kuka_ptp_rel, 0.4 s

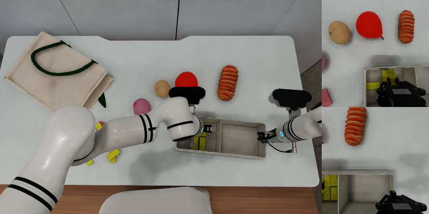R joints 84 71 -52 91 40 9 -54, 267 -343 64, 0 0 -100, -12 -99 0, 2. L joints -82 -122 147 49 -67 -50 -73, 311 -131 55, 15 -28 -95, -13 -96 26, 19. Camera 149 -6 841, 30 1 -96, -1 -100 -1

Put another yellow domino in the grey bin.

R: GRIP(0.0)
L: PTP_REL {A1 -0.06, A2 -2.45, A3 0.69, A4 -4.49, A5 -0.46, A6 2.54, A7 2.12}
L: GRIP(0.0)
